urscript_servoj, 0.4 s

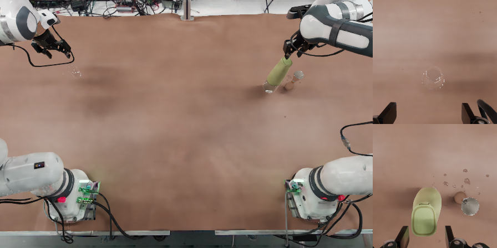R joints 7 -8 3 -129 0 123 0, 494 -429 280, 0 -1 -100, 19 -98 1, 46. L joints 12 14 -4 -118 0 133 7, 575 615 170, 0 0 -100, 1 -100 0, 81. Camera -87 14 1043, 34 0 -94, 0 -100 0
servoj([0.1228, -0.1377, 0.0595, -2.2504, 0.0045, 2.1416, 0.0043]) # right
rq_move(116) # right
servoj([0.2037, 0.2418, -0.0706, -2.0616, 0.0084, 2.3256, 0.1211]) # left
rq_move(12) # left

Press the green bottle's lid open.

servoj([0.1233, -0.0394, 0.0657, -2.1732, 0.0091, 2.1643, 0.0090]) # right
rq_move(255) # right
rq_move(13) # left
